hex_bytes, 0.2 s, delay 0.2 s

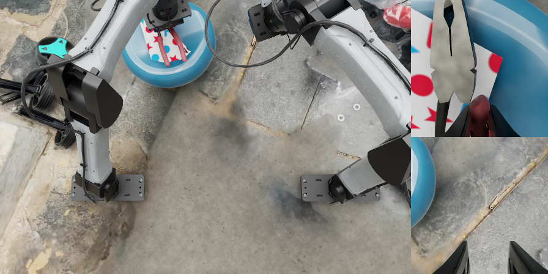R 100 647 368, -18 88 45, 92 -1 38, 33. L -123 706 395, -9 99 14, 93 3 36, 15. Camera 872, -4 99 16, 100 4 0

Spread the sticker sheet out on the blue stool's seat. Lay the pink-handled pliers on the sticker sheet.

800800800800800800A777F18088547ED812810FFF
